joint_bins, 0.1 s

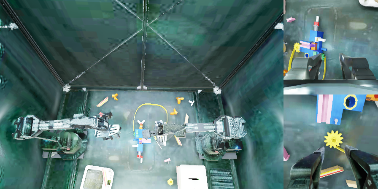R joints -5 1 24 -2 55 -10, 34 -105 112, 5 13 -99, 99 12 7, 32. L joints 7 -23 31 -12 59 -83, 0 156 204, -13 -39 -91, -9 92 -38, 33. Camera -226 20 1231, 44 -2 -90, 1 -100 2

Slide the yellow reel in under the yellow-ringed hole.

126 127 130 132 126 120 155 128 127 128 128 129 132 166
